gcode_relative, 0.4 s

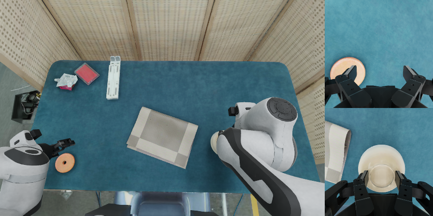R 404 -268 150, -1 3 -100, 6 -100 -3, 48. L 325 425 104, 32 -13 -94, 53 -80 29, 85. Camera 235 -10 864, 37 3 -93, 7 -100 -1

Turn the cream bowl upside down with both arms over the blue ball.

T1 G91 G1 X0.1 Y0.1 Z0.1 A0.1 B0.0 C0.0 S8.7
T2 G91 G1 X-11.8 Y27.5 Z-10.3 A2.8 B7.3 C7.7 S84.8
